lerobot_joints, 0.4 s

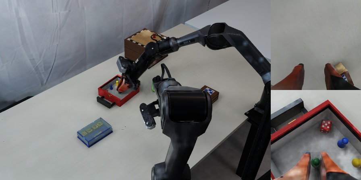R joints 27 140 -105 44 32 -64, 493 37 34, 33 56 -76, 86 -52 -1, 8. L joints -34 77 -35 -22 31 -87, 179 87 111, 20 -39 -90, 84 -40 36, 26. Camera -301 715 870, 56 -54 -63, -70 -72 0
{"right_j1.pos": 27.1, "right_j2.pos": 140.3, "right_j3.pos": -104.6, "right_j4.pos": 44.1, "right_j5.pos": 32.4, "right_j6.pos": -63.9, "right_grip.pos": 8, "left_j1.pos": -34.2, "left_j2.pos": 76.9, "left_j3.pos": -34.8, "left_j4.pos": -22.1, "left_j5.pos": 31.0, "left_j6.pos": -86.8, "left_grip.pos": 26}

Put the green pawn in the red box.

{"right_j1.pos": 27.1, "right_j2.pos": 140.5, "right_j3.pos": -104.3, "right_j4.pos": 44.1, "right_j5.pos": 32.6, "right_j6.pos": -64.4, "right_grip.pos": 0, "left_j1.pos": -34.2, "left_j2.pos": 76.9, "left_j3.pos": -34.8, "left_j4.pos": -22.1, "left_j5.pos": 31.0, "left_j6.pos": -86.8, "left_grip.pos": 27}
